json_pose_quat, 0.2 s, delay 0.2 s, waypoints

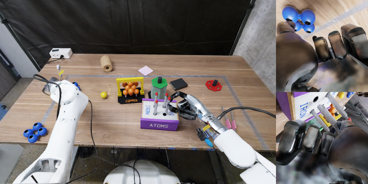R 411 -96 156, 31 89 -34, -94 33 1, 8, tips -17 -151 236, -17 -170 237, -3 -138 146, 20 -138 142, 36 -148 131. L 591 428 66, 50 -8 -86, 17 98 1, 53, tips -34 136 232, -34 198 232, -6 148 137, 11 154 131, 27 162 117. Camera 30 23 631, 68 1 -73, 1 -100 -1
{"right": {"position": [0.411, -0.096, 0.156], "rotation": [0.467, -0.473, 0.668, 0.335], "gripper": 0.008, "thumb": [-0.017, -0.151, 0.236], "index": [-0.017, -0.170, 0.237], "middle": [-0.003, -0.138, 0.146], "ring": [0.020, -0.138, 0.142], "little": [0.036, -0.148, 0.131]}, "left": {"position": [0.591, 0.428, 0.066], "rotation": [0.260, 0.084, 0.962, -0.020], "gripper": 0.053, "thumb": [-0.034, 0.136, 0.232], "index": [-0.034, 0.198, 0.232], "middle": [-0.006, 0.148, 0.137], "ring": [0.011, 0.154, 0.131], "little": [0.027, 0.162, 0.117]}}

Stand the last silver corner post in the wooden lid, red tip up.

{"right": {"position": [0.410, -0.092, 0.144], "rotation": [0.478, -0.466, 0.663, 0.339], "gripper": 0.000, "thumb": [-0.017, -0.150, 0.236], "index": [-0.018, -0.170, 0.237]}, "left": {"position": [0.590, 0.429, 0.066], "rotation": [0.259, 0.083, 0.962, -0.020], "gripper": 0.056, "thumb": [-0.034, 0.137, 0.232], "index": [-0.034, 0.197, 0.232], "ring": [0.011, 0.154, 0.130]}}
